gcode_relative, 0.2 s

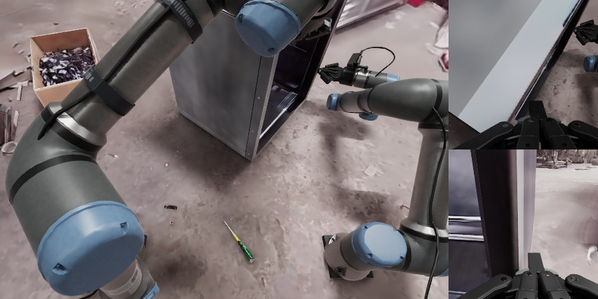R 759 -373 170, 53 82 -23, 84 -54 0, 0. L 391 -119 574, 53 -8 -84, -12 -99 1, 1. Camera -143 47 938, 53 -1 -85, 0 -100 1

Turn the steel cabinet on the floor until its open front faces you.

T1 G91 G1 X-1.8 Y1.7 Z-0.2 A0.0 B-0.2 C0.1 S0.0
T2 G91 G1 X-0.1 Y3.2 Z0.0 A0.1 B0.0 C-0.3 S0.6
